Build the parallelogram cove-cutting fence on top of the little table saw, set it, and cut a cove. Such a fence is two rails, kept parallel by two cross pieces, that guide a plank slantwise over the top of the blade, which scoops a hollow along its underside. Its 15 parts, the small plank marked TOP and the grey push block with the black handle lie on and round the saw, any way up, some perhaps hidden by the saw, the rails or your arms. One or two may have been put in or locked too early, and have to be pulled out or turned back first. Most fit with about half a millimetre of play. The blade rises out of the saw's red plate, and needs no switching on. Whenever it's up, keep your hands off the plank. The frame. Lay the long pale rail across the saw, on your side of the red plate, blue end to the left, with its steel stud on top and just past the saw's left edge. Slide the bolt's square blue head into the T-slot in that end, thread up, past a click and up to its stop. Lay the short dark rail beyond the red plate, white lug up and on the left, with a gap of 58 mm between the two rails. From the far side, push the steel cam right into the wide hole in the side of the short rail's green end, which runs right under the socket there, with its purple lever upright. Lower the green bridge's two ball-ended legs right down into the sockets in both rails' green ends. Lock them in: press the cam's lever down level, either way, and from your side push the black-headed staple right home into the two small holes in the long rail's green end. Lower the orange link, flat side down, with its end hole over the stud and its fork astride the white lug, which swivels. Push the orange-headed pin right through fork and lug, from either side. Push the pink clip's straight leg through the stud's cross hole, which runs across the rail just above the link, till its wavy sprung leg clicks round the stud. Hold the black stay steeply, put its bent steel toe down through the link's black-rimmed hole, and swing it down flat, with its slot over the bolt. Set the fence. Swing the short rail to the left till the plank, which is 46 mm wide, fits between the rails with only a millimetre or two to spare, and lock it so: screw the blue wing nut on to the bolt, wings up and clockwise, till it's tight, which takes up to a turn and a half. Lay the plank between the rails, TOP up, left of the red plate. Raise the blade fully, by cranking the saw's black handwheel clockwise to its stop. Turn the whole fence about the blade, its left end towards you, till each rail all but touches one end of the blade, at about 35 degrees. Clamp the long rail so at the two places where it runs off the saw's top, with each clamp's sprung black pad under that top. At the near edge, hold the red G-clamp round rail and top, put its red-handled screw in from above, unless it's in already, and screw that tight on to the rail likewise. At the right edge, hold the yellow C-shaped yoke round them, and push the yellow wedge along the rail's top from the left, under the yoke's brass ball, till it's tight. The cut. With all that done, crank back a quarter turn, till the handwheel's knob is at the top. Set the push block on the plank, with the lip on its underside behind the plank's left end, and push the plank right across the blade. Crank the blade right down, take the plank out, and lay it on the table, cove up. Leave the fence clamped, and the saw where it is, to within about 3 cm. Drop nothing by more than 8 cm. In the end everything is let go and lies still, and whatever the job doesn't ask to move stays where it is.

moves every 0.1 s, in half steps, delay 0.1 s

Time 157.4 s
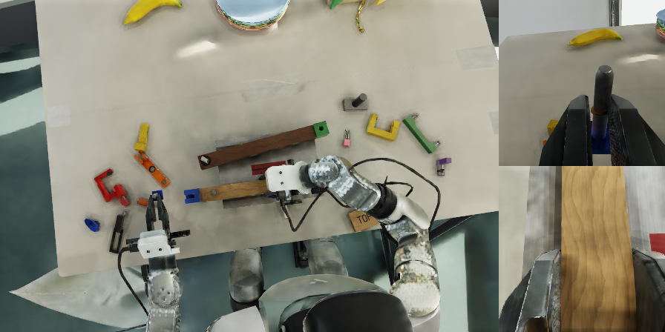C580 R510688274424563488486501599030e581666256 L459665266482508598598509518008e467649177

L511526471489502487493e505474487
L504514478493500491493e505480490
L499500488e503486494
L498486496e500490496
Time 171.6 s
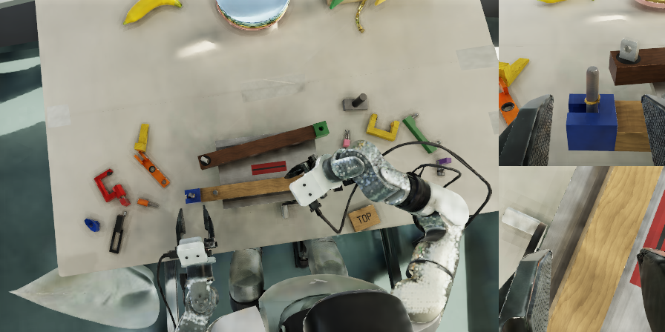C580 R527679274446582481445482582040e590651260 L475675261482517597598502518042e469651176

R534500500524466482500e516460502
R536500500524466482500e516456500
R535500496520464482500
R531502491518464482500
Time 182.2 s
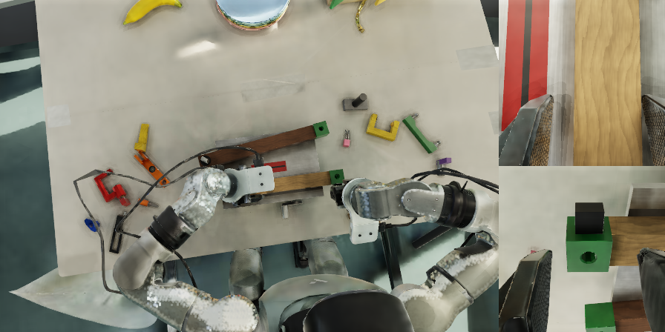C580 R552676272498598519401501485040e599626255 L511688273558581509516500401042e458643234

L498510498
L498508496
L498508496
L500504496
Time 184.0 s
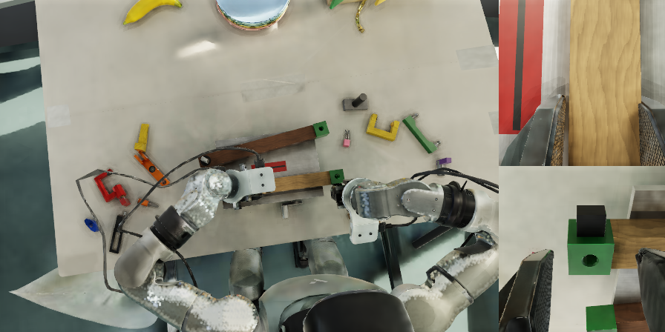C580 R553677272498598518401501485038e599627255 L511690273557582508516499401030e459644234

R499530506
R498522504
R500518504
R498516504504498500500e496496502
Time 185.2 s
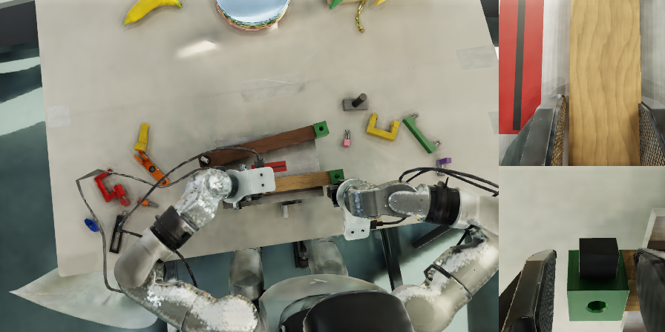C580 R553686274498598520401501486036e598630257 L511690273557582508516499401030e459644234

R498500500500500500464
R498500500500500500464
R498500500500500500479
R498500500500500500483
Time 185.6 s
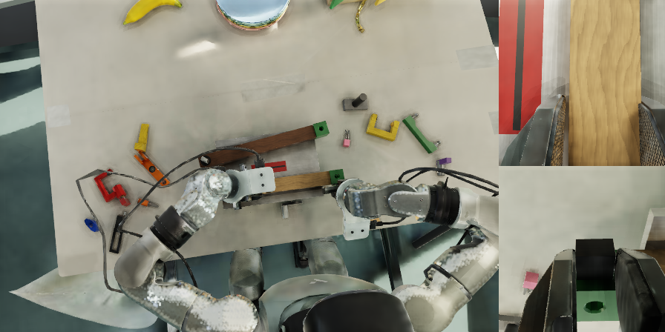C580 R552686274498598520401501486017e598630257 L511690273557582508516499401030e459644234

R500500500500500500483
R500500500500500500483
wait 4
R500500496
R501500490
R502500486
R502500484
R504500484
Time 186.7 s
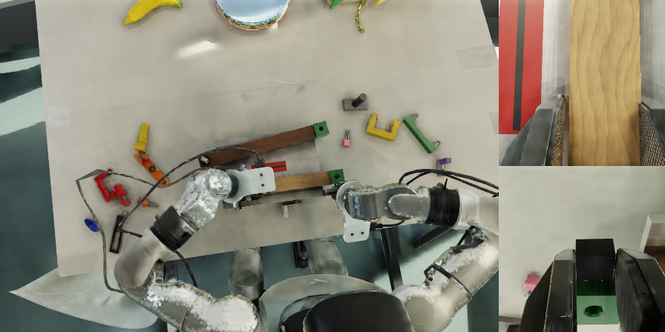C580 R552686272498598520401501486017e598630256 L511690273557582508516499401030e459644234

R504500482
R502500484
R502500484
R502500484
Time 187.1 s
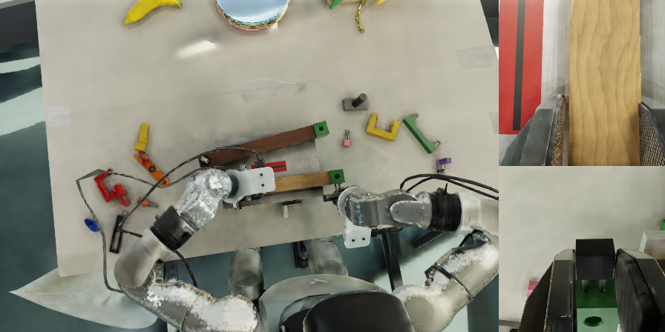C580 R553686269498598520401501486017e599630256 L511690273557582508515499401030e459644234

R504500482
R504500482
R504502482
R502502482
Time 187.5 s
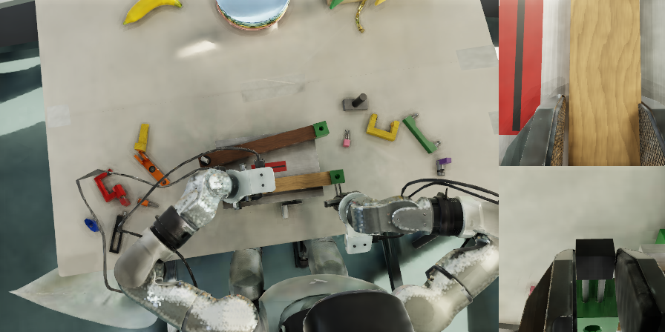C580 R553686267498598520401501486017e600630255 L511690273557582508515499401030e459644234

R503502488
R503502494
hold
hold
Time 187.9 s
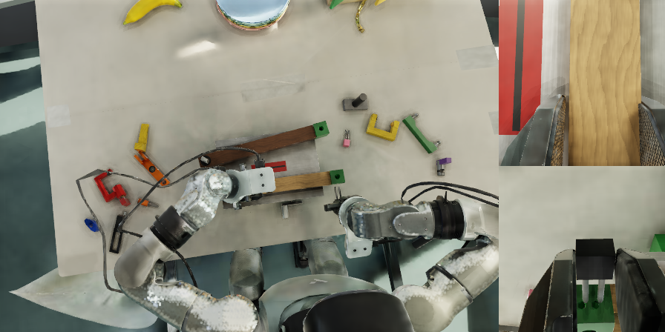C580 R553686265497598521401500486017e600630255 L511690273557582508515499401030e459644234

hold
hold
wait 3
L500500500500500500514
L500500500500500500512
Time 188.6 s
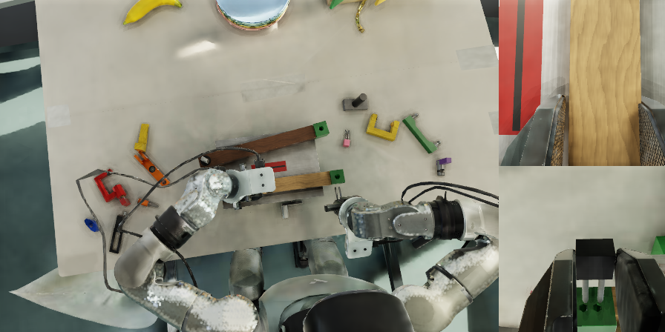C580 R553686265497598520401500486017e600630255 L511690273557582508515499401031e459644234

L500500500500500500510
hold
hold
hold
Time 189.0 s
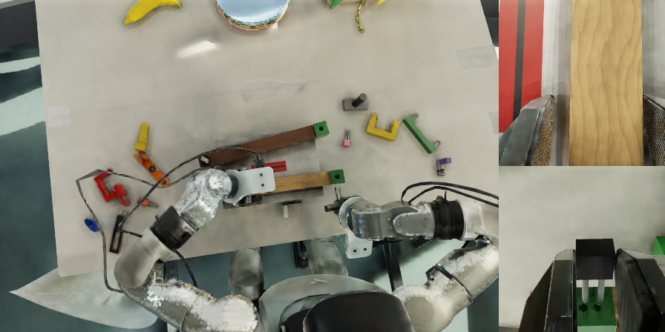C580 R553686265497598520401500486017e601630254 L511690273557582509516499401041e458644234

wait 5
R529506493500502500490 L490480499500500500505
R556514484500506500490 L482462498500502500505
R560514482500506500490 L482454498
R558514486498504502490 L489460511502498496500
R565514493498506500490 L491466523503494494500
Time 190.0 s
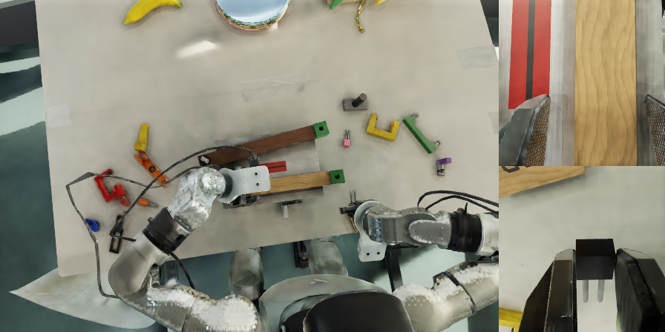C580 R562688263499598521400501491017e607629246 L508685273556583509515500401045e458641233

R563514497498506500490 L493472527503494494500
R557514512498508500490 L497482548501492494500
R558512524496512500490 L503490569501490492500
R559512531496514500490 L498498578503488494500
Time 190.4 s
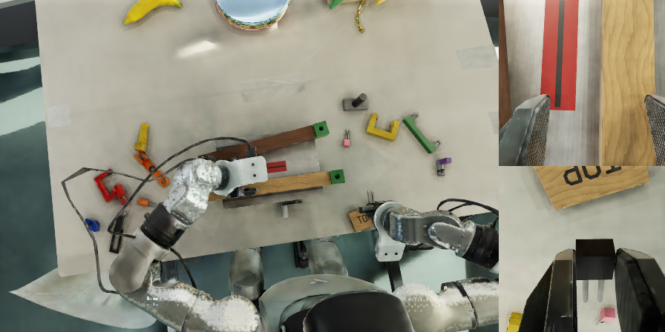C580 R573690264500598520400501497017e610626237 L508681278559580510518500402045e459641235

R546522543498514500490 L489502579503484494500
R533530550498514500490 L492502576503484494500
R523530551498514500490 L494500570503486494500
R519516532500510498490 L493498544502492498500
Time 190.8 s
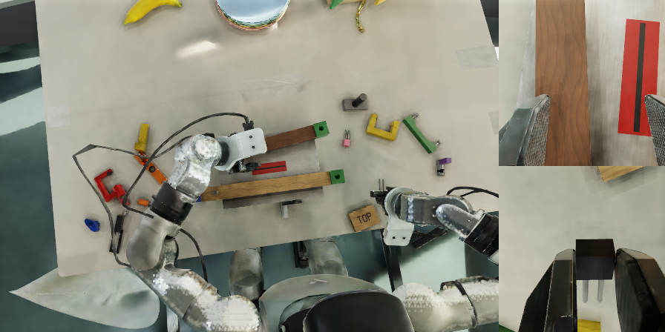C580 R580694272502598519400501504017e610627238 L508682292561577516526500403045e464643242

R509516527500508498490 L492496521
R501518524 L495494508
R501518528500506500490 L500494504
R503514525502506500490 L502494504
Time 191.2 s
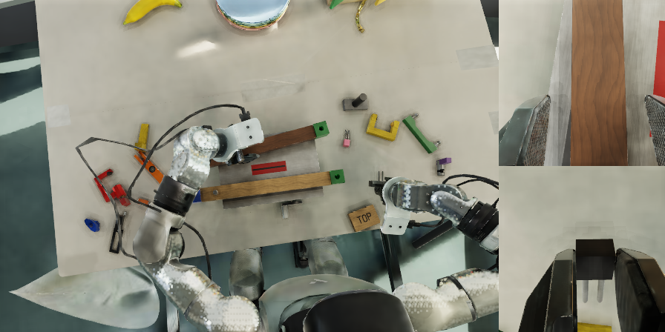C580 R580698276503598518400502507017e609629242 L507683295561577518528499404045e466644244

R502510520 L502492504
R502510518 L502494504
R500508518500504500490
R502508516
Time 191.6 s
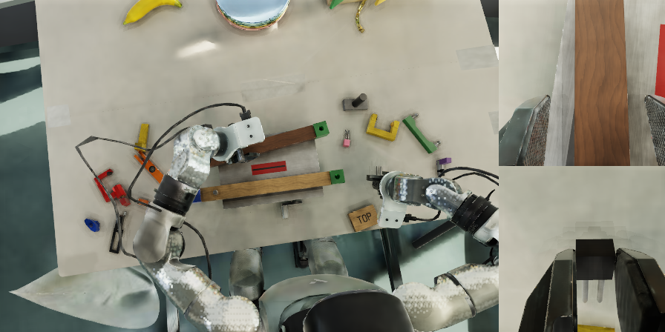C580 R580700279503598519400502509017e608631245 L507682296561577518528500404045e466644245

R500508516500506500490e497516508
R501504510e500512502
R499496512
R499490512
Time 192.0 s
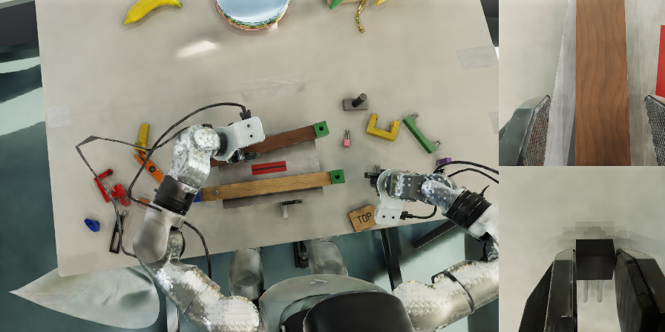C580 R580702281504598517401502511017e607633246 L507682296561577518528500404045e466644245

R499494508
R499494508
R499494506
R499494506
R500496504
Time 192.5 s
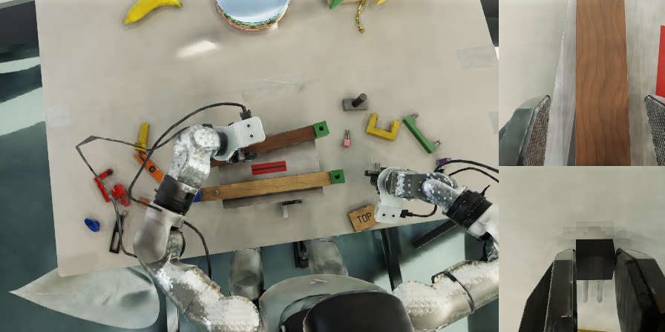C580 R580702282503598518401501511017e607633247 L507682296561577518528500404045e466644245

hold
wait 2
R500506500
R500512500
R500516500
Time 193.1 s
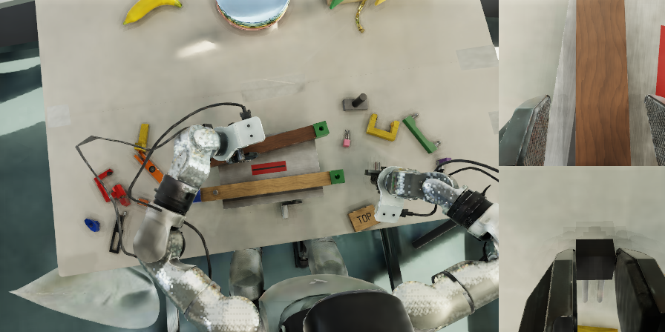C580 R580702282503598519401501511017e607633247 L507682296561577518528500404045e466644245

R500516498
R500516498
R500516496
R500514496
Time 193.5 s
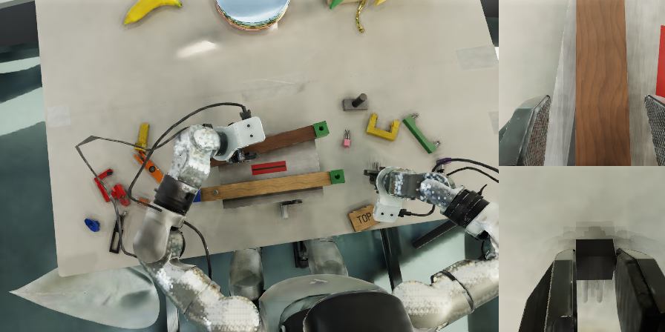C580 R580704282504598519401501511017e607634247 L507682296561577518528500404045e466644245

R502510496
R500508498
R500506496
R500506496
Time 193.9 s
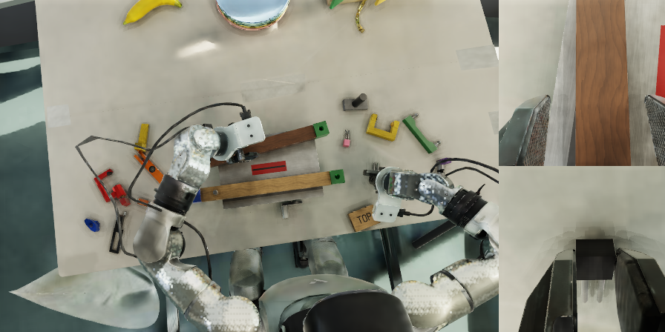C580 R580704282504598519401501512017e607635247 L507682296561577518528500404045e466644245

R502506496
R502506496
R500504498
hold
hold
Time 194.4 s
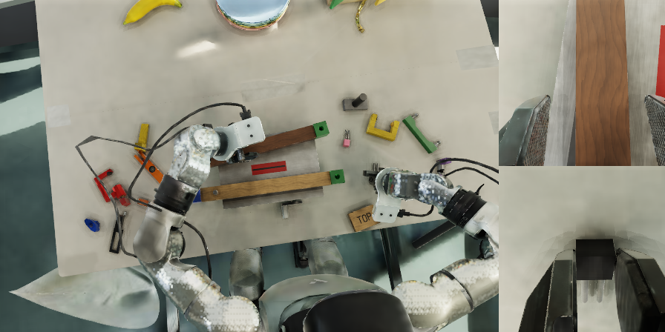C580 R580705282504598519401502511017e606635247 L507682296561577518528500404045e466644245

R500500498500500502514
R500500500500500502512
R500500500500500500509
hold
hold
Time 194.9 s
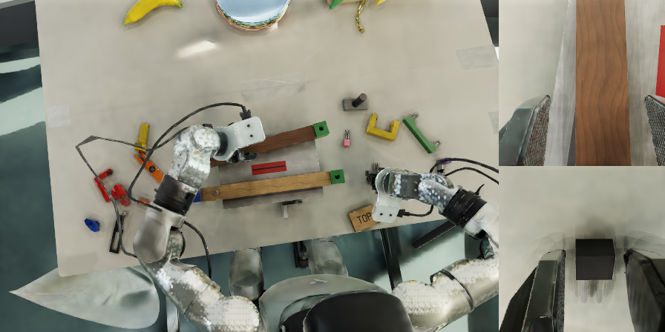C580 R580705282503598519401501512027e607635247 L507682296561577518528500404045e466644245

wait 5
L506512501
L512522503
L516530504
L512530503
L508524503
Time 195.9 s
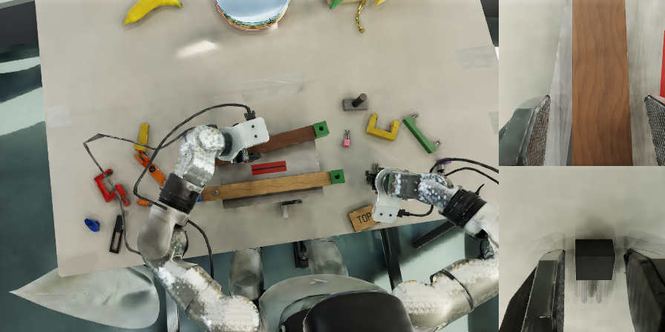C580 R580705282503598519401501511027e606635247 L510685296561577517528500404045e467645246

L506520503
L508518501
L508516501
L508516501
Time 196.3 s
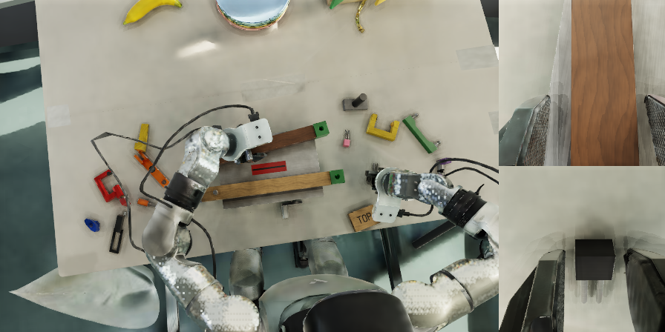C580 R580705282503598519401501511027e606635247 L512688297561577518528500404045e468647246

L508516501
L506514501
L502510500
L500508500
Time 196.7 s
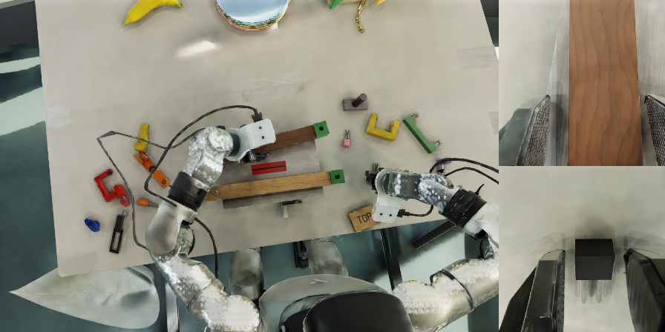C580 R580705282503598519401501511027e606635247 L513689297561577518528500404045e469648247

L498506498
L500506498
L500504498
L498504498
L500504498
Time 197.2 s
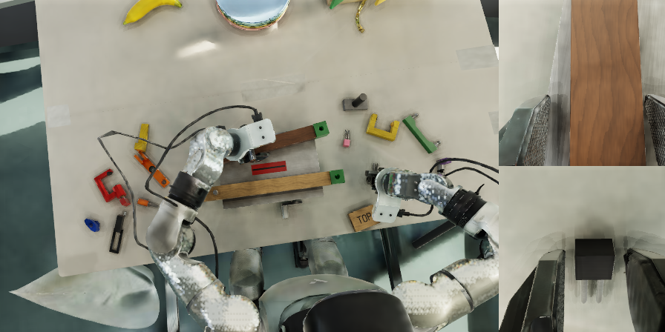C580 R580705282503598519401501511027e606635247 L513690297561577518528500404045e470648247

hold
hold
L500500500500500498460
L500500500500500498460
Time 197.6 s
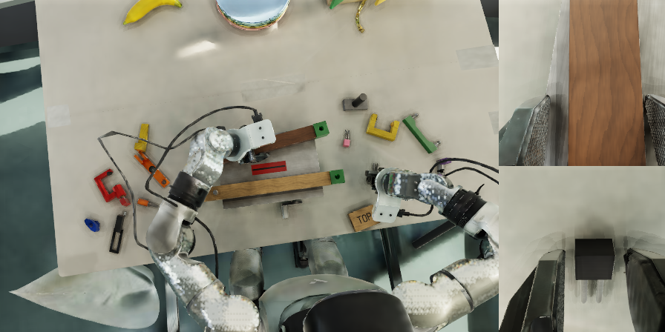C580 R580705282503598519401501511027e606635247 L513690297561577518528500404039e470648247

L500498500500500498468
L500500500500498500470
L500500500500498500470
L498500500500498500470
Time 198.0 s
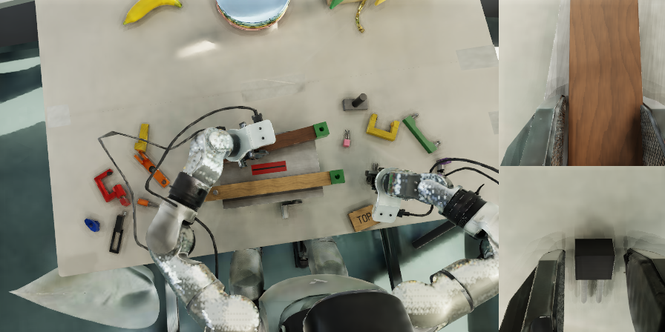C580 R580705282503598519401501511027e607635247 L513690297561577518528500404030e469649247

hold
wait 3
R500470496 L506488499500506500490
R501442492 L510476497500510500490
R523438492502500502500 L519480496500518500490
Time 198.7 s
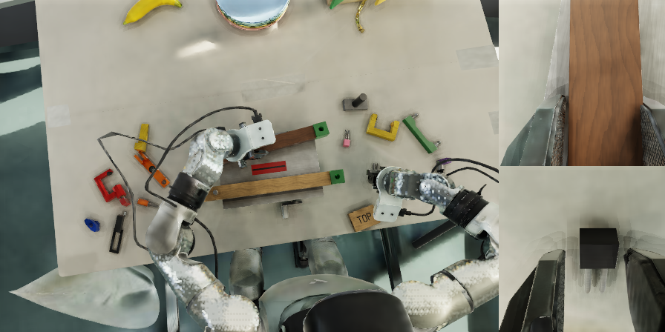C580 R581702283504598520401502512027e607634246 L513690297561577518527500404030e470648247

R545454497502500502500 L527490495502522500490
R550470499504502502500 L523500496502520500490
R559478508506502501500 L514498500502514500490
R571484514506502499500 L506496503504508500490
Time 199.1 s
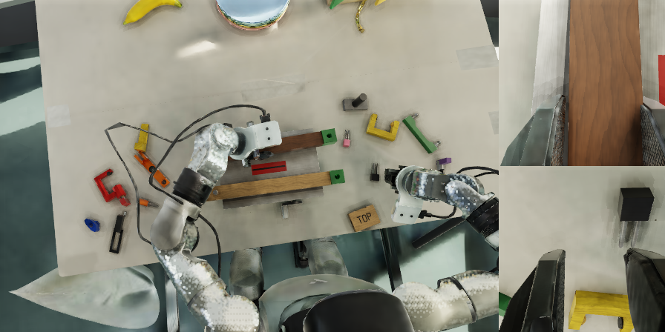C580 R588694282504598522401501513027e609628240 L517689295563577510518498402030e471648249

R581486517508502499500 L504494504
R583488517508502499500 L506494503
R587488515508504499500 L504494502
R581490513506504497500 L504494502
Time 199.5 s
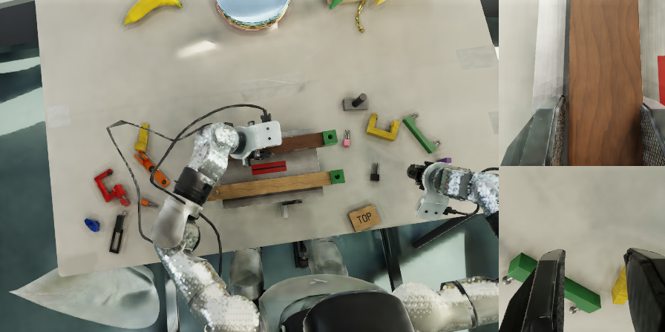C580 R601692285503596527401500514027e610626237 L517689296564577510516499401030e472648249

R562492507504504496500 L504494502
R552494506504504498500 L502496500
R548494505
R548494505504504498500
